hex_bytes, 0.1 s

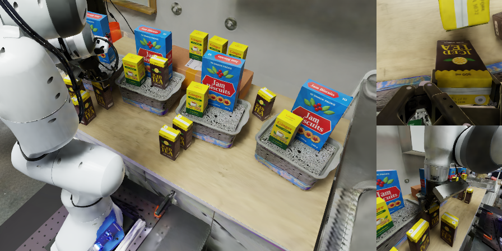R -336 685 841, 9 99 11, -79 0 62, 62. Camera 790, 2 73 68, 100 -2 0

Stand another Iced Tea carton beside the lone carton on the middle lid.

7FB7EE7AA800800800C13
